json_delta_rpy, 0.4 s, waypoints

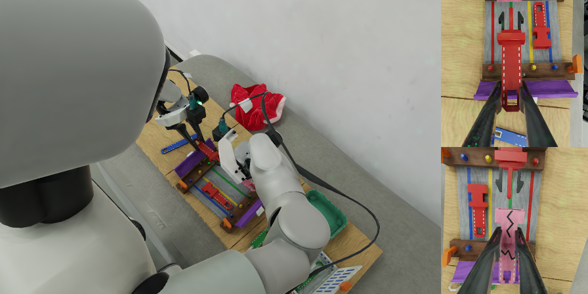R 297 -6 124, -1 40 -92, 100 4 1, 14. L 294 106 118, 0 -67 -75, -100 -1 0, 17. Camera 22 -224 755, 40 38 -84, 69 -73 0

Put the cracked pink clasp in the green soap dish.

{"right": {"position": {"x": 1.0, "y": 0.0, "z": 5.0}, "rotation": {"roll": 0.1, "pitch": -0.3, "yaw": 0.1}, "grip": 0.00}, "left": {"position": {"x": 0.2, "y": 1.5, "z": 4.3}, "rotation": {"roll": 0.0, "pitch": -0.1, "yaw": 0.0}, "grip": 0.00}}
